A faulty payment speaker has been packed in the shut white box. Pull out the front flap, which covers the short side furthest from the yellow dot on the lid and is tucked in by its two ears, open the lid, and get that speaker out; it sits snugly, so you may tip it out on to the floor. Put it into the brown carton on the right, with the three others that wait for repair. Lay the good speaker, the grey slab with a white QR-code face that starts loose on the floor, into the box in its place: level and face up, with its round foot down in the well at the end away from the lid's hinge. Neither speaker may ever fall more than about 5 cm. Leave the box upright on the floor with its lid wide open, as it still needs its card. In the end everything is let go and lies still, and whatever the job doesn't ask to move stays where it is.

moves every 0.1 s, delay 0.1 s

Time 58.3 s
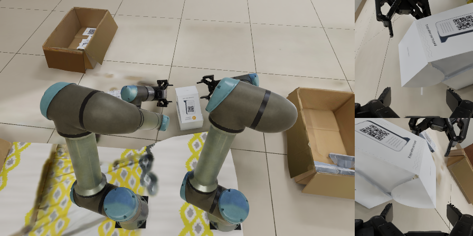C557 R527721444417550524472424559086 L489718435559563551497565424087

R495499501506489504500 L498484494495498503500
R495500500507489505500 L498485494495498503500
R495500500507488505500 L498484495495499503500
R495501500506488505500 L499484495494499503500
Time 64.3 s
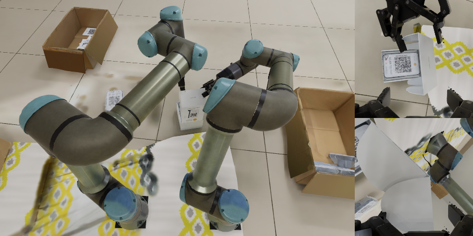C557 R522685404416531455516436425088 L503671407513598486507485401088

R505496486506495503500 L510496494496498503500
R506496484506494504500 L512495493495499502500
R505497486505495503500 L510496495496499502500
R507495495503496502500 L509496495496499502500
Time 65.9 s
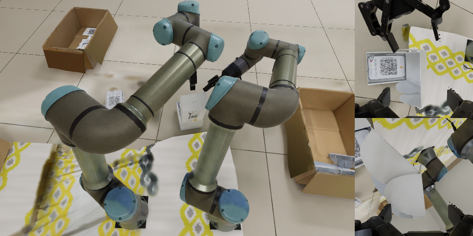C557 R532679402423531444532443424088 L513666402506596473513472405088

R504498503500498500500 L503499498
R503498502 L503499499
R503498501 L502499499
R503498501500499500500 L502499499499499501500
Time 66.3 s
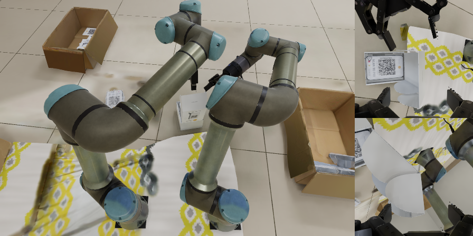C557 R533678402424531443533443425088 L513666401506596472513471405088

R503499501 L502499498
R503499502501498500500 L503499499
R502499501 L502499499
R503498502 L502499499
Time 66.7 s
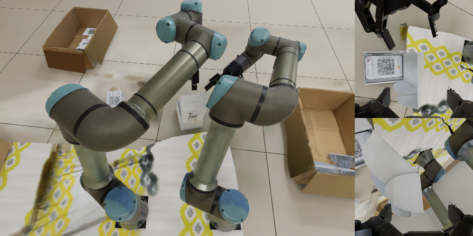C557 R534678403425531442534443425088 L514666401505596471514470406088

R502498501 L502499498
R503499501 L502499498499500500500
R503499501500499500500 L502499498
R503499501 L502499499
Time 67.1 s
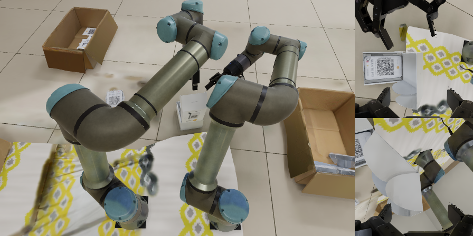C557 R534677403425531442535443425088 L515666401505595471514470406088

R503498502 L501499499499500501500
R502499501500499500500 L502499499
hold
hold
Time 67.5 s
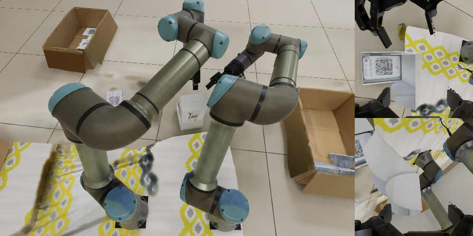C557 R535677404426531441535443425088 L515665400504595469515469406088

hold
hold
R501501501498500499460 L501506498499500499478
R502503501496501498460 L501511497497500499478
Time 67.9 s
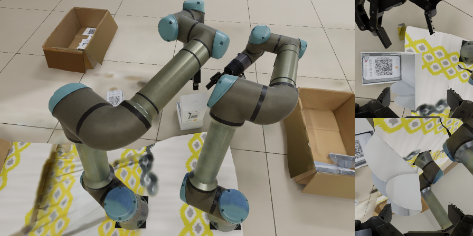C557 R536677404426531440536443426087 L515665400504595469515469406087

R503505502495502496460 L501516495495500499480
R503506502495502496460 L501516496495499499500
R504506502495502496460 L501517495495499500500
R504506502495502497460 L501516496496499499500
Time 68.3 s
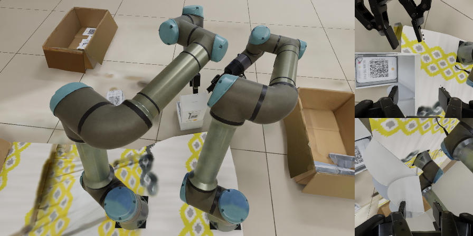C557 R536678405426531440532438429038 L516670399506593464515464408066

R504505502496502497470 L501515496496500500500
R503504502497502497485 L500512497496500499500
R503503502497502497495 L500510496497500500483
R503503502497502497500 L500510495497500499483
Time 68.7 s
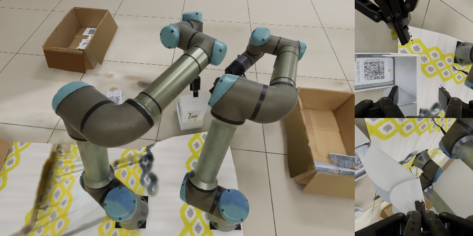C557 R537680405426531440528433431000 L516675397506591460515459410065

R503503501497502498500 L501510494497500500484
R503503501497501498500 L501508495497500499500
R502503501497501498500 L500508495
R502503501498501498500 L500507495498500500500
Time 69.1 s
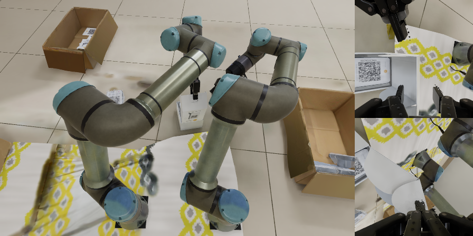C557 R538681406426531440525430433000 L517678396507590456515456411049

R501502501498501499500 L501506496498500500500
R501502501498501499500 L501504496
R501502501 L500505496498500499500
R502502501499501498500 L500505497
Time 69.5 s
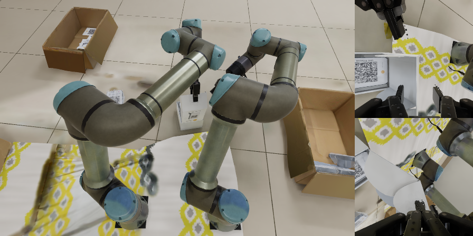C557 R539682406426530440523428435000 L517680394507589454515454412049

R502502501 L500504497
R501502500498501499500 L500504498499500500500
R501501500 L500503497
L501502498
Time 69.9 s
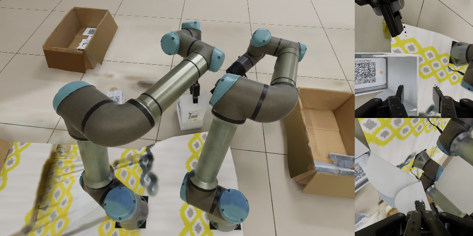C557 R539682406426531440521426436000 L517682393508588453514453413049

R501501501499501499500 L500502498499500500500
L500502498
R501501501 L500503498
L500503498499500500500
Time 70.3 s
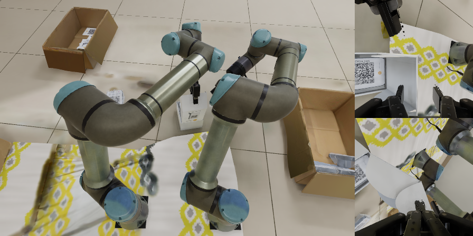C557 R539683406426531441520425436000 L517682393508588452514452414049

R501501500499500499500 L500502498
L500503498498500500500
R501502500 L500503498
R501502501499500499500 L500503498
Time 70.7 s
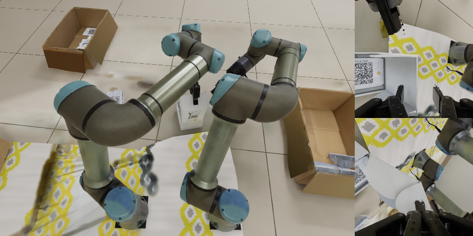C557 R540683406426531441519425437000 L517684392508587451514451414049

L500502498
L500502498
L500500499499499499460
L500500499499499499460
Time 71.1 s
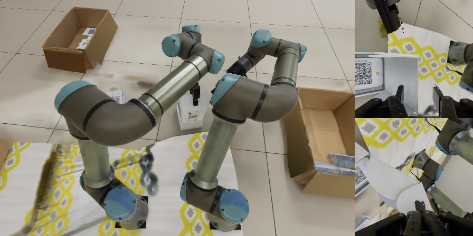C557 R540683407426531440519424437000 L517685392508587451514450415047

L500500500500500500460
L500500500500500500470
L500500500500500500486
L500500500500500500495
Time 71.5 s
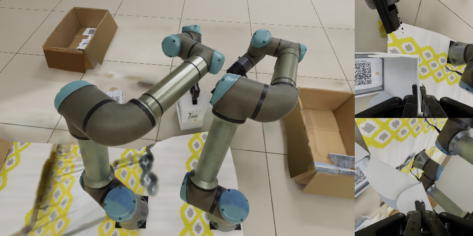C557 R540683407426531440519424438000 L517685391508586450515450415004

hold
hold
hold
hold
